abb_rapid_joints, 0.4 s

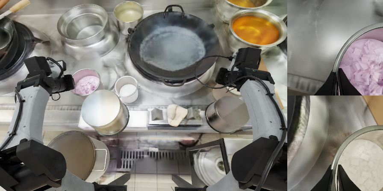R joints -14 116 100 -41 4 6, 502 -346 143, 52 -20 -83, -36 -93 0, 9. L joints 22 114 99 -43 5 7, 476 391 152, 53 12 -84, 23 -97 0, 5. Camera 152 -2 709, 42 5 -91, 2 -100 -5
T_ROB_R: MoveAbsJ [-13.9,115.6,99.9,-40.8,3.8,6.0], vmax, fine, tool0;
T_ROB_R: g_MoveTo 8.6;
T_ROB_L: MoveAbsJ [22.4,113.5,99.4,-42.9,5.1,7.4], vmax, fine, tool0;
T_ROB_L: g_MoveTo 4.8;

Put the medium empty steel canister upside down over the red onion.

T_ROB_R: MoveAbsJ [-14.9,112.1,92.4,-34.9,4.3,6.0], vmax, fine, tool0;
T_ROB_R: g_MoveTo 0.0;
T_ROB_L: MoveAbsJ [20.8,114.8,97.4,-37.4,4.7,6.7], vmax, fine, tool0;
T_ROB_L: g_MoveTo 0.0;
